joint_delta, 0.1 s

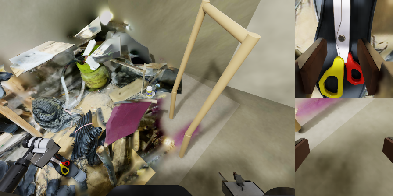R joints 53 -81 -86 -112 9 28 1, 319 -411 226, 73 -1 -68, -1 -100 0, 74. L joints -85 -78 94 -90 -8 83 -69, 444 612 88, 3 6 -100, 90 -44 0, 29. Torso joints 188. Base. Camera 137 -1 1043, 66 0 -75, -1 -100 -1

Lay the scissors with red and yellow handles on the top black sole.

L515500505417531554481499 B500500500
